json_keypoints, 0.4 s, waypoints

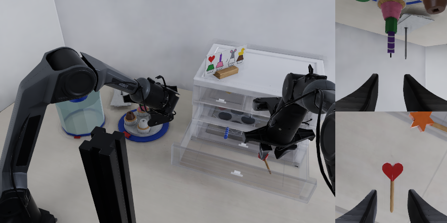R 353 -193 132, 14 7 -99, 42 -91 -1, 32. L 464 208 146, 67 60 -44, -67 75 0, 26. Camera -199 -140 657, 72 30 -62, 38 -93 0
{"right": {"points": [335.8, -202.1, 250.0, 342.1, -169.6, 131.7, 364.2, -216.9, 131.4]}, "left": {"points": [383.5, 136.2, 198.6, 448.8, 225.3, 146.3, 479.3, 191.2, 146.3]}}

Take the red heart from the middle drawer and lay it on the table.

{"right": {"points": [334.6, -203.9, 226.4, 342.6, -171.1, 108.5, 363.6, -217.2, 108.0]}, "left": {"points": [383.5, 136.0, 198.5, 448.3, 225.7, 146.2, 479.9, 190.4, 146.3]}}
